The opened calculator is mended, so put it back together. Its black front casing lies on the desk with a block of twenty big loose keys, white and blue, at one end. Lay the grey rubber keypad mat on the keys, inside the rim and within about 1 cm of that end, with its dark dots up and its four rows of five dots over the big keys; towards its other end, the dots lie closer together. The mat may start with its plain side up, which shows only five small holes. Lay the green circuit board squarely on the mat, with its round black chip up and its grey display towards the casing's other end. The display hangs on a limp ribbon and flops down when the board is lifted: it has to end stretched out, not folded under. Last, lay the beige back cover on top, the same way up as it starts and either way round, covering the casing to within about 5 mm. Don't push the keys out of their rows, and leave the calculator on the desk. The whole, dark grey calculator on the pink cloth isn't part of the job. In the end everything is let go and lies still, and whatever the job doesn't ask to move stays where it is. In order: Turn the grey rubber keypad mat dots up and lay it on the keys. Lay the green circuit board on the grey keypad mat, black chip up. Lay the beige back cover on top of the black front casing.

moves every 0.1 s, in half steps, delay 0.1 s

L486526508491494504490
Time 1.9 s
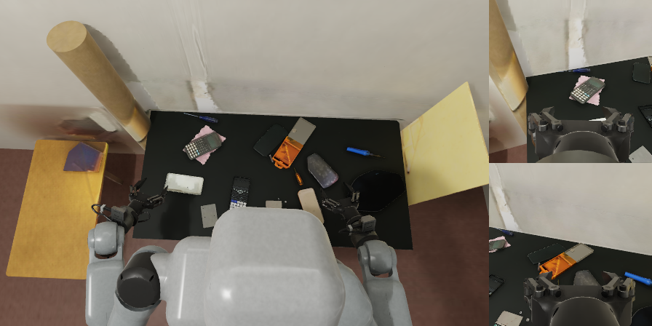C573 R583759311481555581597499524090e594695160 L421764314527559576595498467089e410720173

L474552515481486507490
L494562513480486506493
L517566506481488505500e383442541
L528572493479490504500
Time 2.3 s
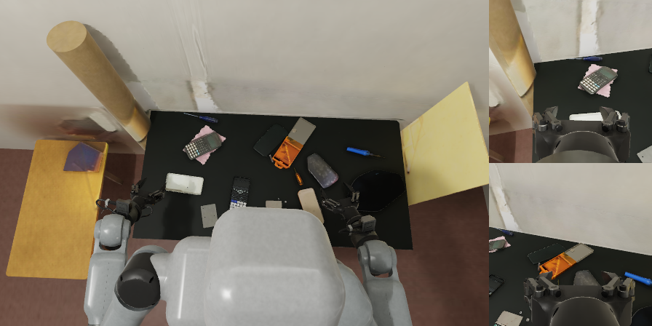C573 R583759311481555581597499524090e594695160 L419775318516569570598499479080e400719179

L537568485482492503500
L547560484485492502500e440486555
L554556484485492502500e448500562
L537534490490498501500
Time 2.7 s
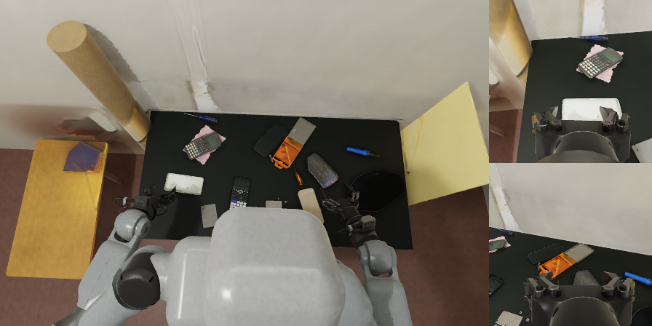C573 R583759311481555581597499524090e594695160 L426788315509578562599500487080e385714189

L542528489491498499500
L548536483490494501500e489526540
L563542478488494500500
L542526486493496500500
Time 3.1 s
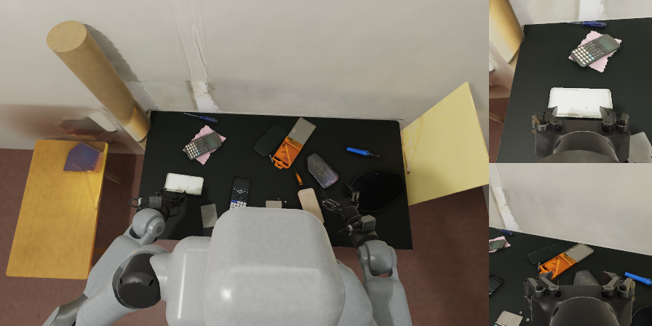C573 R583759311481555581597499524090e594695160 L435795312506582557600499490080e382718197

L544520482493496500500e497524531
L551524475490494501500e499530539
L568526469488494500500
L547514482492496497500
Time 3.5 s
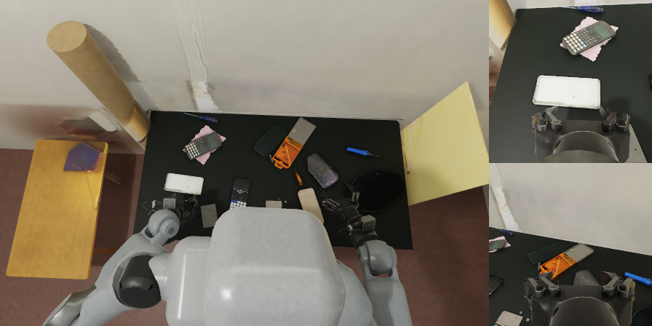C573 R583759311481555581597499524090e594695160 L444800307502586552600500495080e384725203

L545510476492496497500e509524524
L547512466489492503500e516534527
L565514456485494498500
L545506473492496497500
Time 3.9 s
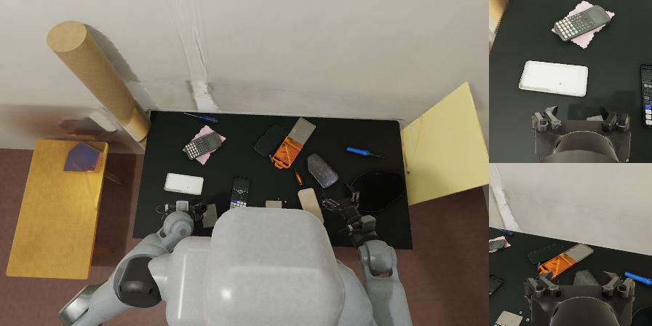C573 R583759311481555581597499524090e594695160 L454803300500590544600500500080e389732206

L535504470489492498500e517524518
L536504457484490499500e520528522
L541502460485492498500
L532500471489492498500
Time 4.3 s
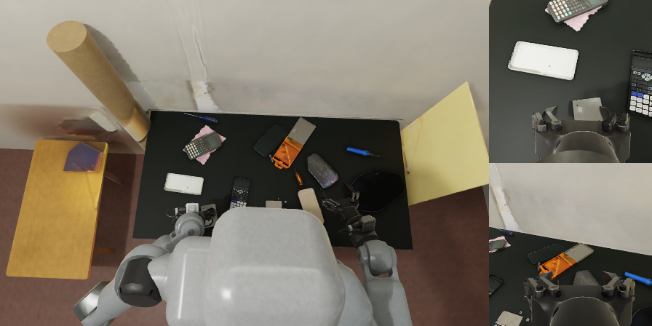C573 R583759311481555581597499524090e594695160 L461804292498594535600500507080e394738208

L523508479489492498500e505516526
L519516481489494498500e490510543
L509518489492496502500
L509516489491494499500
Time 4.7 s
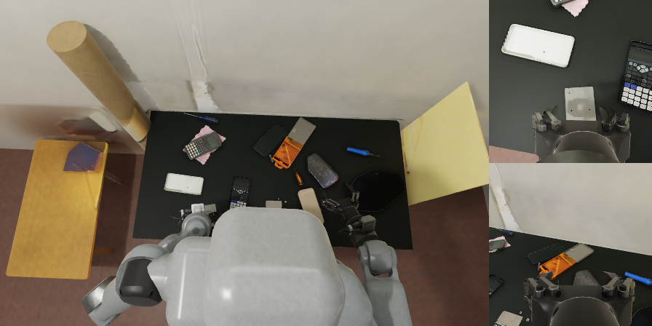C573 R583759311481555581597499524090e594695160 L464806288497596528599500512080e396741212

L508512491494494499500e487502537
L502510497496496500500e472496549
L500510500494500501500
L500510500494498501500
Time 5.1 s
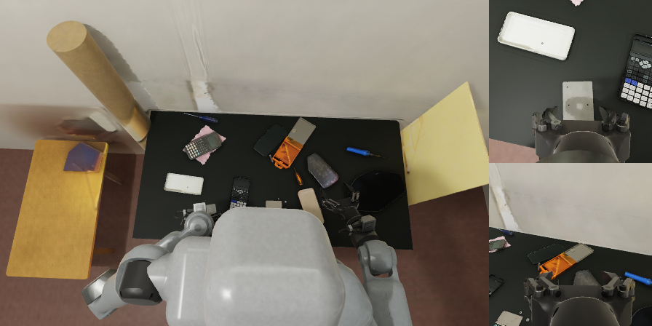C573 R583759311481555581597499524090e594695160 L466809287497597524599499515080e393741219

L500512500494496501500e471490555
L501512498e459484574
L497506505e481492538
hold
